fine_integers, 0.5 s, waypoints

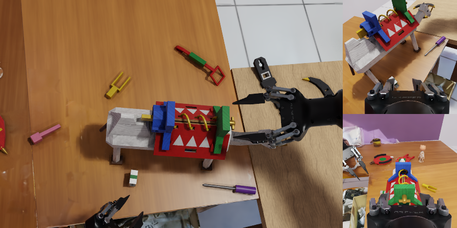R 522 -22 208, 8 86 -50, 100 -10 -1, 65. L 382 171 127, 56 -43 -70, -75 -63 -21, 39. Camera 294 213 872, 34 -16 -93, -6 -99 14
52246,-2170,20831,-16748,-15107,-9593,6544,38211,17095,12726,24652,-12841,11460,3889

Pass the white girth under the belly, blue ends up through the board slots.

52299,-2166,20825,-16750,-15117,-9598,6610,30371,26244,12007,27582,-5467,10799,4014
